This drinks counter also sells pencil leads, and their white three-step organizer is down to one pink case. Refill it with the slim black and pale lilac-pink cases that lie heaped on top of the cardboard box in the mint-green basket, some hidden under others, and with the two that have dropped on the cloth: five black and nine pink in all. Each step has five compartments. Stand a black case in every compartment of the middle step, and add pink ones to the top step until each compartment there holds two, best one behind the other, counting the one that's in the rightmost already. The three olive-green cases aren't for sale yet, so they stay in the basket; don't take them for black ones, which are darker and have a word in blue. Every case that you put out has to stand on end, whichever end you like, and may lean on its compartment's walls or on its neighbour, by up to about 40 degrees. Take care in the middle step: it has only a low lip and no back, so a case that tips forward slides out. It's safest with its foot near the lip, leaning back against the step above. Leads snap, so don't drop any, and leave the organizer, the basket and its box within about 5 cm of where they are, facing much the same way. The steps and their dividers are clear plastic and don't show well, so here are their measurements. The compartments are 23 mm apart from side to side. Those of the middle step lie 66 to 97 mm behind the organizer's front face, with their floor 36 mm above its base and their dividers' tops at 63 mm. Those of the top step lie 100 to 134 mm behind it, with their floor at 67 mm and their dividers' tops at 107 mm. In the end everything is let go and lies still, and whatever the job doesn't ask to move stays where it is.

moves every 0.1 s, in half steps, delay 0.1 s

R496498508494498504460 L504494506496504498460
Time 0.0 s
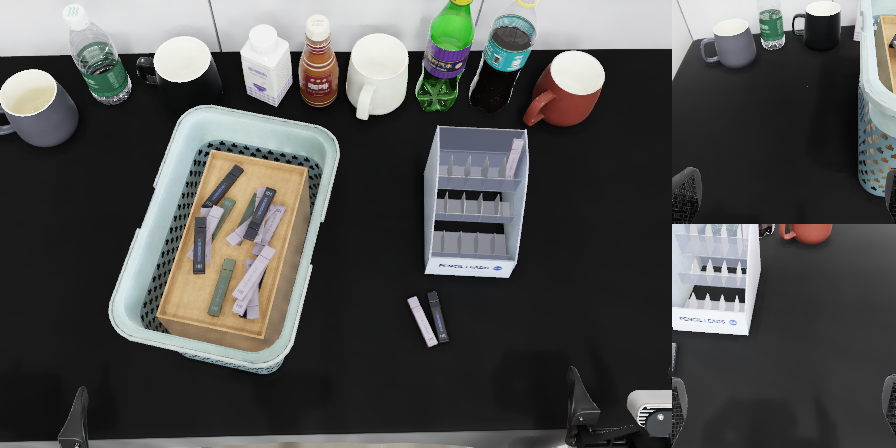C566 R579667284499551586600497503100 L429663278498547588600506499100

R493498516488494505460 L507486510490510495460
R476496541471488511460 L524466533478524493460
R463492562459482514476 L537448552470534490471
R433504589445478513489 L570440576464544492483
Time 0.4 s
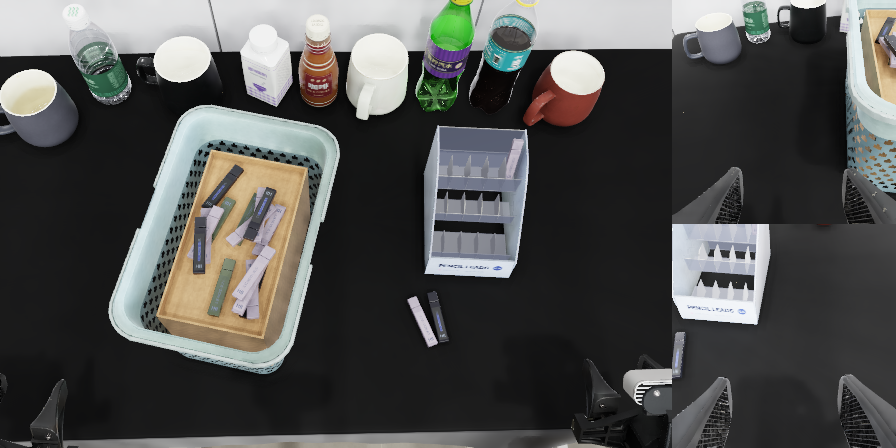C566 R577668287493561579600501507049 L431660281507554584599504490047

R408516603437474511500 L593442589460548496495
R393542601438476501500 L602462581464544500500
R426532566462488496500 L593478555476532501500
R425544558466488494500 L599488553478526505500
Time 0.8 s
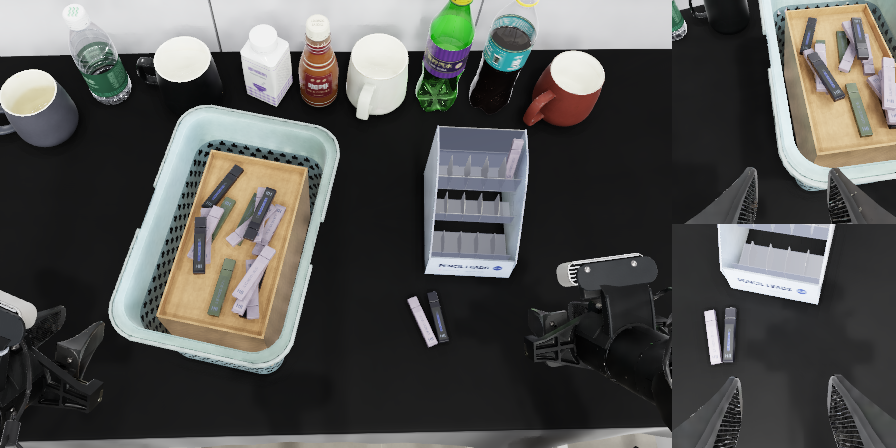C566 R564672300480583552597512519043 L443652293527568568594497465037

R415566552462490490500 L613502554477524511500
R397588553457490486500 L638516551475528515500
R410596537463498486500 L626534533475520515500
R429592524471504486500 L603542523479512517500
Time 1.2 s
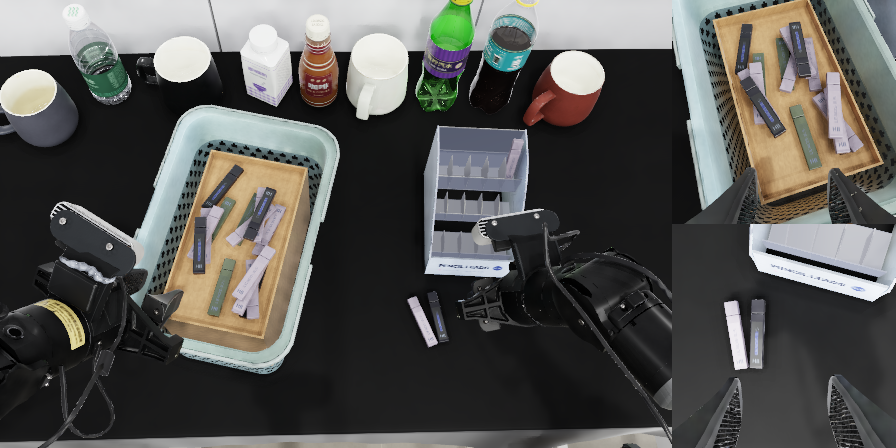C566 R548685309484595525597511523043 L464653302532580551586497450037

R457566516483508489500 L565542513485502515500
R475546513488508491500 L538532508491498512500
R489522511496506496500 L516518505496496506500
R495508510 L508506504
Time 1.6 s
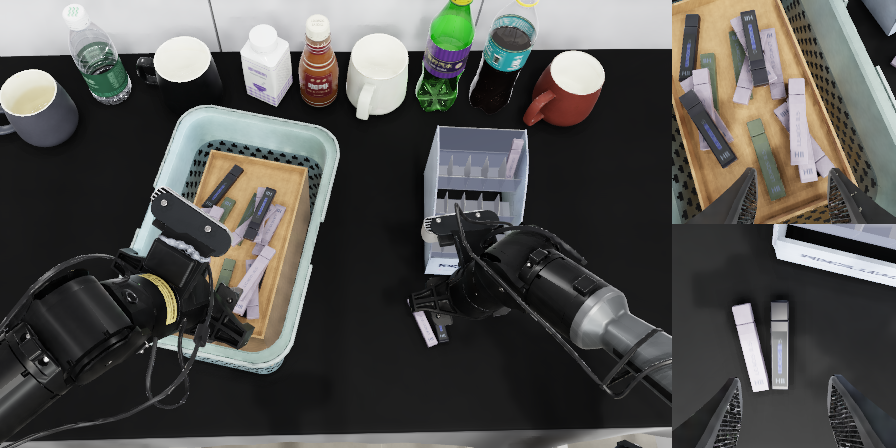C566 R541697311491599513598507518043 L475661305526587542585500447037

R498500508 L506500502
R498500508 L506498500
R500500506 L504498500
R500500506 L504498500
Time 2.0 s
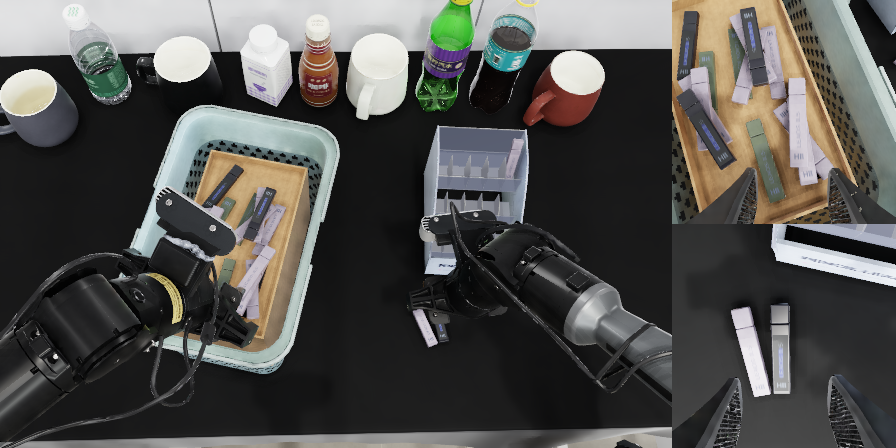C566 R541698311491599513598507517043 L475661305525587542585501448037

hold
hold
hold
hold
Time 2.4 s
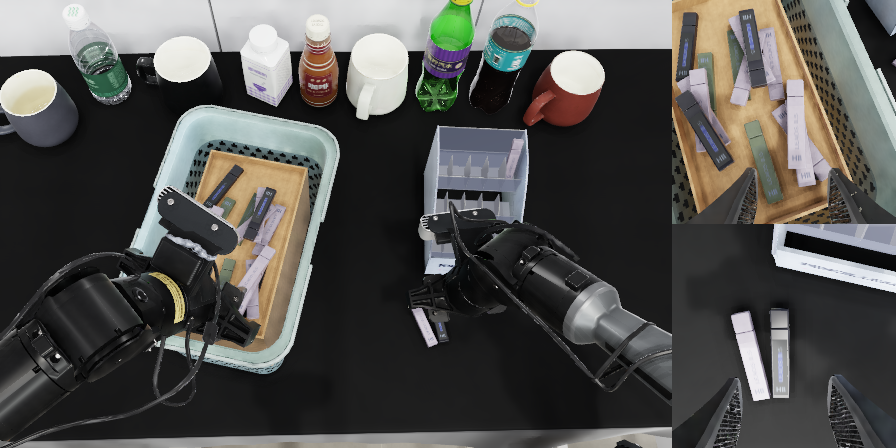C566 R541698312491599514598506517043 L475661305525587542585501448037

hold
R498508506496500502481 L504506506500500500490
R495518510492498504481 L507510510498500502490
R489540523482496509491 L519522523498498502495
R484556533473496515500 L526532535498498502500
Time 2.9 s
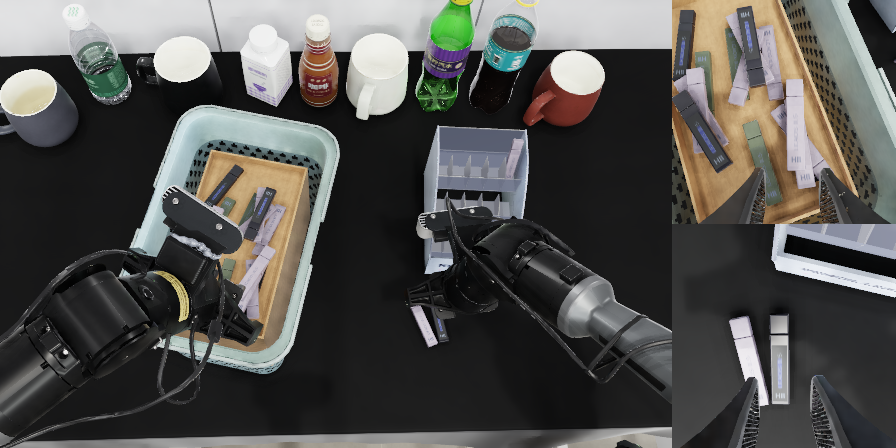C566 R540700313491599511598507518025 L476663305524588541585501448028

R484560529471496515500 L526540537498498500500
R487554519475496515500 L522544535498496500500
R492540508483498511500 L515538523
R494526504492500508500 L507534512
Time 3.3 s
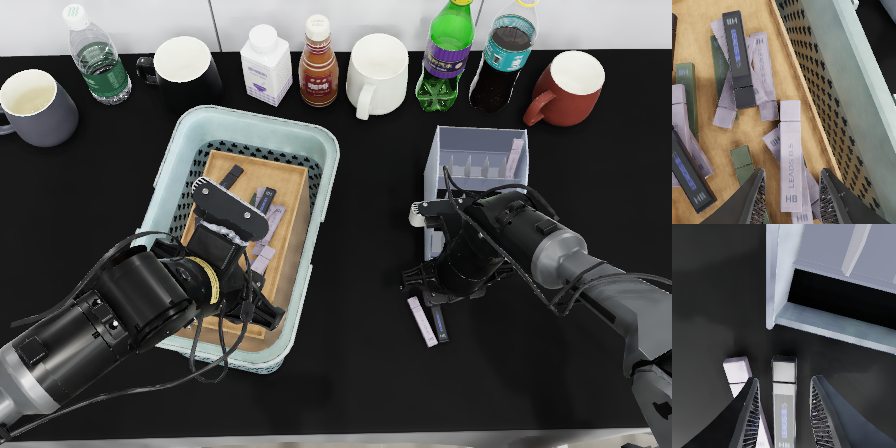C566 R539710317485599496597516518025 L480669310522589539586502448028

R496518502 L500528506
R498514500 L498524506
R500510498 L498516506
R502506494 L498510506
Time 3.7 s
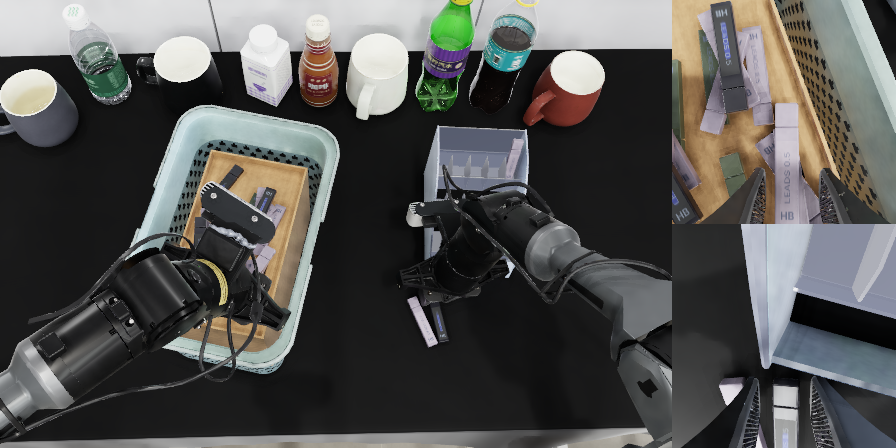C566 R538712318483598495597518518025 L481673311522590539586501449028

R502506494 L498506504
R502506494 L496506504
R502506494 L496506504
R502506494 L498506504
